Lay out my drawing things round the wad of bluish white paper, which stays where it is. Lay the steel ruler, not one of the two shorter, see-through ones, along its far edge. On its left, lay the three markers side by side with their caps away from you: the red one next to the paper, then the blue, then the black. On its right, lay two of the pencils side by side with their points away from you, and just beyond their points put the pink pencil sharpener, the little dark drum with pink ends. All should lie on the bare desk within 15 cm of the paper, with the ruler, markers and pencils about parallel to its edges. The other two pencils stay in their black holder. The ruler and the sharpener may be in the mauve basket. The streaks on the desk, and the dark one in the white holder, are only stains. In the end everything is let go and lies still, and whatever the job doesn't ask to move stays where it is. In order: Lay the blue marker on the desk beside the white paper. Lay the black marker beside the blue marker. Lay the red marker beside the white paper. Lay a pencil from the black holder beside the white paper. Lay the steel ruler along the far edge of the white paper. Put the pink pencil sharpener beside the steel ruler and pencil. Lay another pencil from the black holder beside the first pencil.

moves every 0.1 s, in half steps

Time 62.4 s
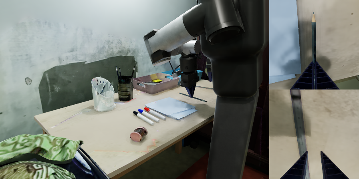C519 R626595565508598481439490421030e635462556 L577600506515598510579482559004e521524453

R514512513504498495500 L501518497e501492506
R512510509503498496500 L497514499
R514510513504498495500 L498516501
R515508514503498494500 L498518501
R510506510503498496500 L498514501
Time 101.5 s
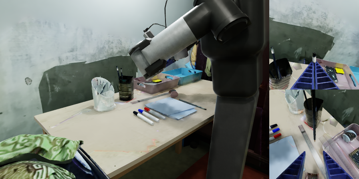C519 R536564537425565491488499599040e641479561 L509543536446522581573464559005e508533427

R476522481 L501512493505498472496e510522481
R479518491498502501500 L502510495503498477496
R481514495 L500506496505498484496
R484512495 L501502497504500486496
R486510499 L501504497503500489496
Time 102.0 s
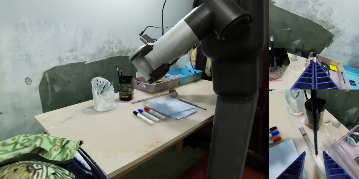C519 R531568535424565491488501599040e636485562 L510545535450529581564450558005e510536424

R489510497 L499500498502498492496
R490508499 L499502498501500493496
R489508497 L499500498502500492496
R489508497 L498500497502498492496
R492506498 L499500498502500492496
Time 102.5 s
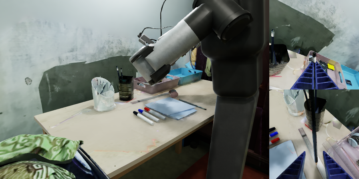C519 R529570535424565491489501599040e633487563 L510547534451532581560445558005e510537422

R495504498
hold
hold
hold
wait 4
R500500500500500500460
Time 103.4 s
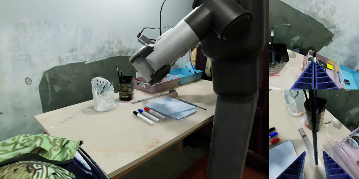C519 R528570535424565491488501599032e633488563 L510546534452532581560444558005e510537422

R500500500500500500460
R500500500500500500476
hold
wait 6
L502500499500500500526
L503498496500500500526
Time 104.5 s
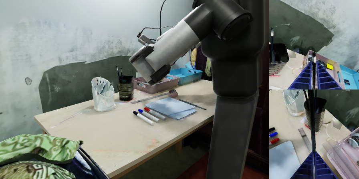C519 R528570535424565491488501599005e633488563 L510546534452532582560444557019e510537422

R503500501503498501496 L512492480500500500518
R504502500504496500496 L521488463
R514508497510488494496 L529486454
R523512496518480492496 L532484450
R525512495524476489496 L519492469
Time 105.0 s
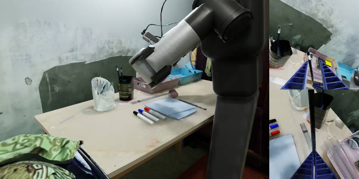C519 R531572533428569489477491597005e632486563 L515542525452532582559443557030e510538418

R529516495525476488496 L507500492e508508493
R528516493526474490496 L499504498
R531518490525474488496
R529516491525474488496
R529516491525474488496
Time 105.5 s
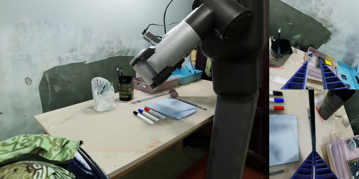C519 R538576531437577490455475586005e629482563 L516542524452532582560444557030e510539418

R529516491523472487496
R529518491523470487496
R528516493521472488496
R531516490521472488496
R530516492521470488496
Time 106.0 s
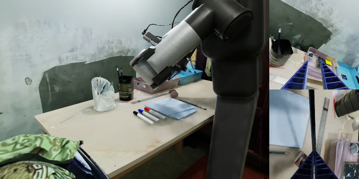C519 R547581528450586492429465561005e623479562 L516542524452532581560444557030e511539418

R529518491518468487496
R528516493518468487496
R530516492518468487496
R530516492516468488496
R530518492516468488496e468484493
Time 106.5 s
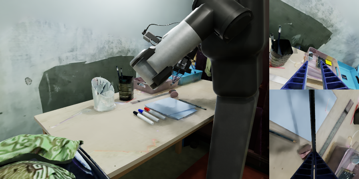C519 R553585526461592492412466534005e619477561 L516542524452532581560444557030e511539418

R530518492515468487496e463482491
R530516492515466487496
R529516495514468488496
R530516492513466486496
R531516494511466487496
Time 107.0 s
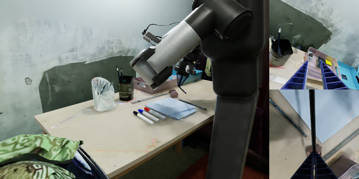C519 R562590523476597494403476498005e609474559 L516542524452532581560444557030e511539418

R529516495511466487496
R530516492508466486496
R528514493508466486496
R528516496509466488496
R528516496509464488496
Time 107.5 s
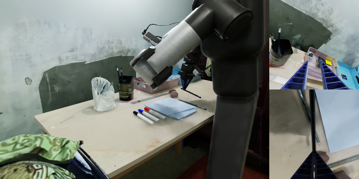C519 R569594520488599496406488468005e601472556 L516542524452532581560444557030e511539418

R528516496508466486496
R528516496507466487496
R521528497506474490496
R513536499505484493496
R508528502503490496496e500536509
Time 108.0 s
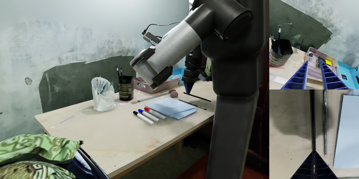C519 R575600518499600499417499444005e592475552 L516542524452532581560444557030e511539418

R505522504e513536515
R499522503
R497522504
R499518503
R499514503e509524509
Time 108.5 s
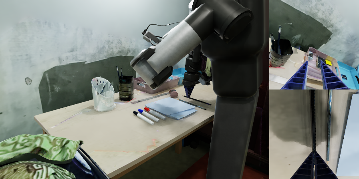C519 R576606518500600499418499442005e593482554 L516542524452532581560444557030e511539418

R499512503e512524509
R499512503
R497510504
R497510504
R497506504
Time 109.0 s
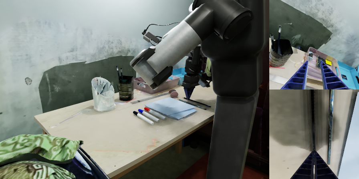C519 R576608518500600499418500443005e594486555 L516542524452532581560444557030e511539418

Re506510503
Re506508503
hold
hold
hold
hold
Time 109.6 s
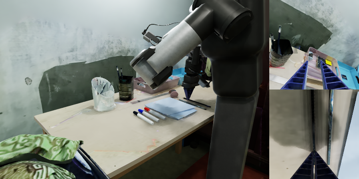C519 R576609518500600499418499443005e595487555 L516542524452532581560444557030e511539418

hold
hold
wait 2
R500496500500500500516
R500492500500500500516
R499450498500500500511
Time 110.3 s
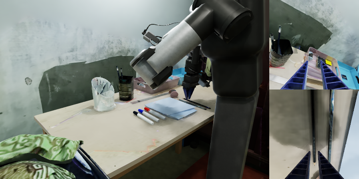C519 R576606519500600500418500443019e596484555 L516542524452532581560444557030e511539418

R496410497
R492390498
R495386498
R495432498
R493480499e501474490
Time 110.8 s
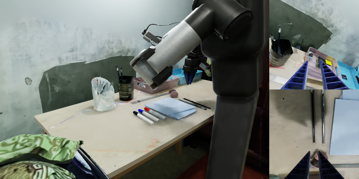C519 R576585519500600500418500443019e603466554 L516542524452532581560444557030e511539418

Re494488494
hold
hold
hold
hold
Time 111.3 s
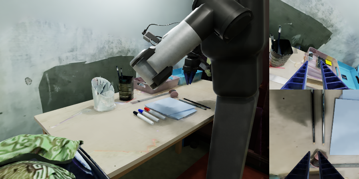C519 R576585519500600500418500443019e603464554 L516542524452532581560444557030e511539418

hold
hold
hold
hold
hold
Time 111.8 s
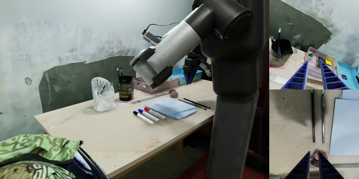C519 R576585519500600500418500443019e602464554 L516542524452532581560444557030e511539418

hold
hold
hold
hold
hold
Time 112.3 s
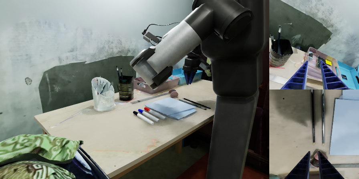C519 R576585519500600500418500443019e602464554 L516542524452532581560444557030e511539418

done
